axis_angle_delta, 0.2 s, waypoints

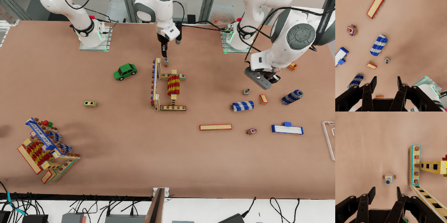R 173 0 127, 0 2 -100, 100 -3 0, 57. L 419 471 250, -19 20 -96, -73 -68 0, 57. Camera 839 24 935, -32 0 -95, -1 100 0

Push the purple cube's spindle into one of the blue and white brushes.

right position: 0.3 0.6 -1.4; rotation: -0.82 0.09 0.56 1.6; gripper: 5.7
left position: -0.1 2.9 -0.1; rotation: -0.61 -0.77 0.18 1.4; gripper: 5.7
